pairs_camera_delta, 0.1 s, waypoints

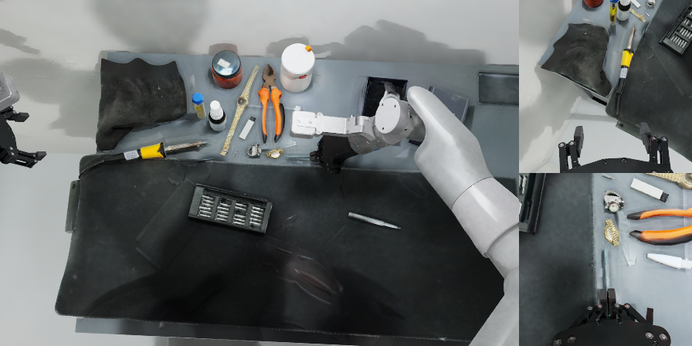R 112 -33 1237, -50 21 84, 2 -97 25, 2. L -391 -62 1058, 51 -5 86, 47 86 -23, 70. Camera 1208, 0 -26 -97

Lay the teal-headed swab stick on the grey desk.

R: position x=-1 y=+3 z=+9 rotation rx=-0.1 ry=+0.1 rz=-0.3 grip=-2 | L: position x=+0 y=+0 z=+1 rotation rx=-0.1 ry=+0.0 rz=+0.2 grip=+1
